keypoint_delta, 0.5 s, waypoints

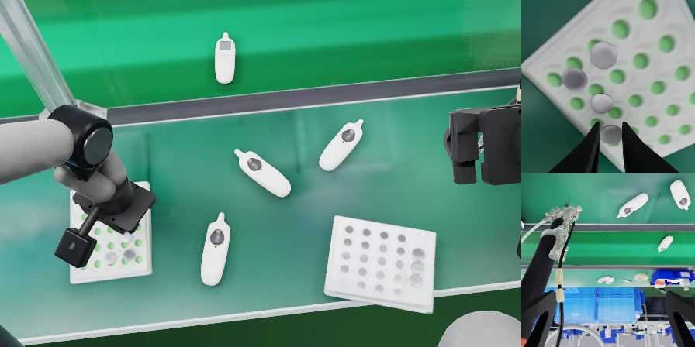R 237 498 292, -7 83 56, -99 0 -12, 89. L -211 826 332, -3 100 -1, -88 -2 48, 18. Camera 860, 0 89 45, 100 0 0

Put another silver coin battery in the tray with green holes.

R500500500496500499504500501 L496506505509501499501500504
